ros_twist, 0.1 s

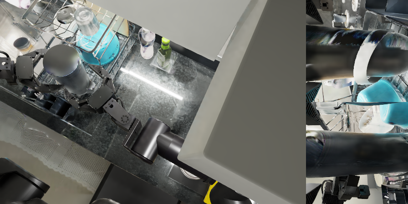R 342 376 301, 24 97 -7, -97 25 5, 103. L 351 436 233, 52 -75 -40, 84 54 7, 103. Camera 216 15 1012, 22 12 -97, 47 -88 0

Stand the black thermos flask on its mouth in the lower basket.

right_twist: {linear: {x: -0.011, y: -0.049, z: 0.001}, angular: {x: 0.00, y: 0.00, z: 0.00}}
right_gripper: {position: 0.103}
left_twist: {linear: {x: 0.008, y: 0.056, z: -0.004}, angular: {x: -0.28, y: 0.05, z: -0.01}}
left_gripper: {position: 0.062}
